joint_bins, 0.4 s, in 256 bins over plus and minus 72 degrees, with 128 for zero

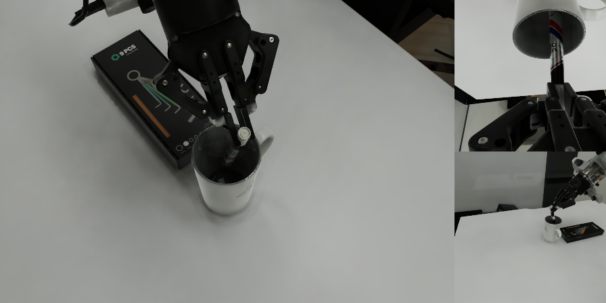R joints -17 33 20 -107 49 138 -114, 669 124 193, 17 65 -74, -97 26 1, 14. Camera 824 280 576, -30 -34 -89, -75 67 0

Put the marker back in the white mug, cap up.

128 133 128 129 129 131 125 0
